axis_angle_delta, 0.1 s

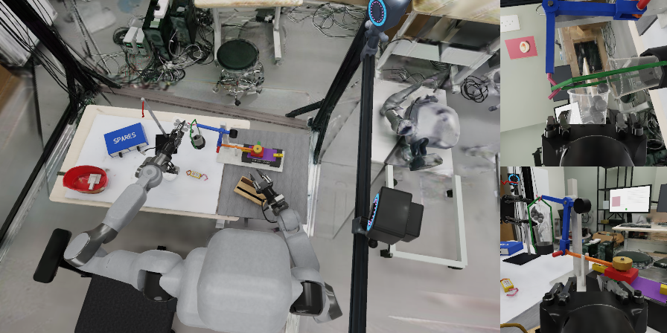R 477 -20 148, 77 60 -21, 61 -79 0, 34. L 639 329 245, 95 -27 -14, -9 19 -98, 60. Camera 62 -32 1294, 36 2 -93, 10 -99 1

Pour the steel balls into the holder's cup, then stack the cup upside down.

right position: 0.0 0.0 0.0; rotation: 0.85 0.15 -0.51 0.1; gripper: 3.4
left position: 0.0 -0.2 0.1; rotation: 0.96 -0.29 0.00 3.2; gripper: 1.9
